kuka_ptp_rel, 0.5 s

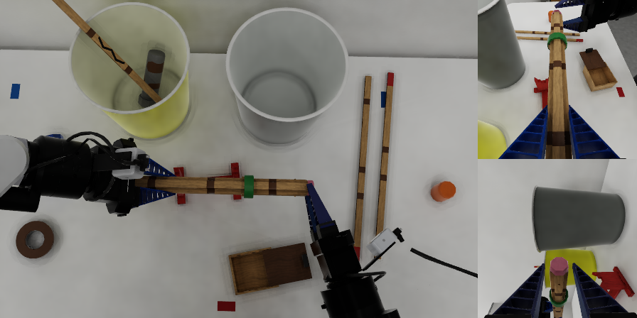R joints 12 -42 45 -111 -65 -38 -46, 342 -137 171, 96 26 0, 0 0 -100, 42. L joints -38 66 -44 -96 -58 -54 -10, 349 102 172, -1 -82 -57, -100 1 0, 28. Camera 183 -17 1034, 24 0 -97, 1 -100 0

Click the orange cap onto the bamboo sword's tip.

R: PTP_REL {A1 5.04, A2 -6.32, A3 1.33, A4 -0.97, A5 5.18, A6 -4.50, A7 1.88}
R: GRIP(57.3)
L: GRIP(11.9)
